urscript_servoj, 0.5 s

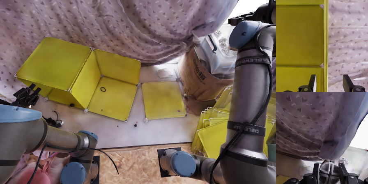R joints -107 -87 -75 -66 107 -27, 555 -497 715, 73 8 -68, 23 -96 13, 35. L joints -15 -102 -113 -142 16 87, 464 506 372, 88 -48 0, 0 0 100, 46. Camera 64 -7 1098, 41 -8 -91, -9 -99 5
servoj([-1.8654, -1.5168, -1.3050, -1.1433, 1.8598, -0.4741]) # right
rq_move(155) # right
servoj([-0.2537, -1.7865, -1.9700, -2.4814, 0.2780, 1.5224]) # left
rq_move(121) # left

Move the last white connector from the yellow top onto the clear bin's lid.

servoj([-1.8889, -1.8538, -0.9209, -1.1342, 1.4708, -0.0623]) # right
rq_move(254) # right
rq_move(119) # left
